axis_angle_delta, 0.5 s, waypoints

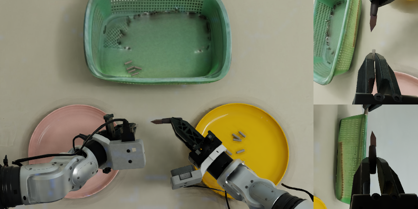R 305 -29 99, 63 78 -5, 6 2 100, 11. L 287 54 97, 64 -48 -60, -75 -21 -63, 4. Camera 81 -18 927, 30 3 -95, 11 -99 0

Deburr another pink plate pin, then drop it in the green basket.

right position: 0.0 0.0 0.0; gripper: 0.0
left position: 0.5 -1.8 0.8; rotation: 0.44 -0.80 -0.41 3.7; gripper: 0.0
